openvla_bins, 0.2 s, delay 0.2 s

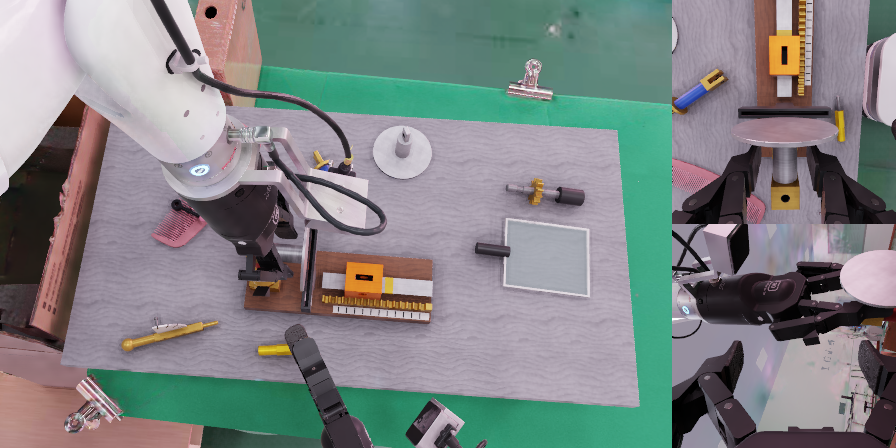R -39 105 644, -41 -91 -4, -15 3 99, 90. L -57 32 732, 17 35 92, -8 94 -34, 40. Camera 990, 0 -34 -94

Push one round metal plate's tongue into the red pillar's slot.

128 128 128 128 128 128 237 128 128 128 128 128 128 0
